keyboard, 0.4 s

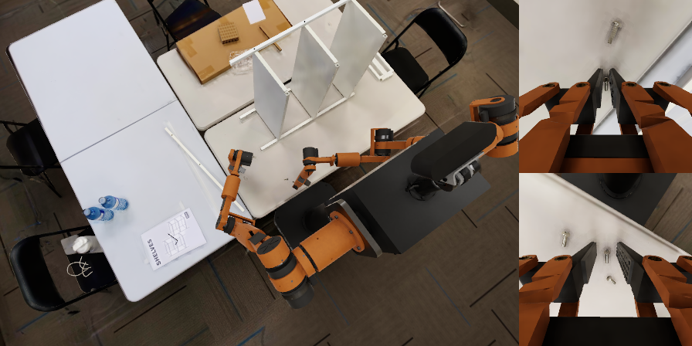R 203 1380 294, -3 100 1, -53 0 -85, 29. L -130 1382 357, -2 100 2, -42 1 -91, 10. Camera 1400, 0 97 25, 100 0 0

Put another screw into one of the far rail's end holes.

R> f3 x1 L> x5
